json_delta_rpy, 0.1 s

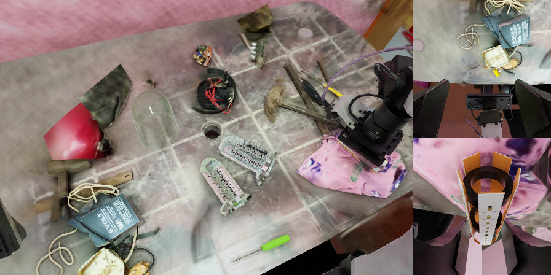R 219 -431 74, -2 -3 -100, 42 -91 2, 40. L 272 272 306, 45 -2 -89, 1 -100 2, 87. Camera 124 14 725, 39 -16 -91, -37 -93 0

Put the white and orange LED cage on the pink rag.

{"right": {"position": {"x": -0.5, "y": 0.7, "z": -1.2}, "rotation": {"roll": -0.1, "pitch": 0.3, "yaw": 0.0}, "grip": 0.32}}
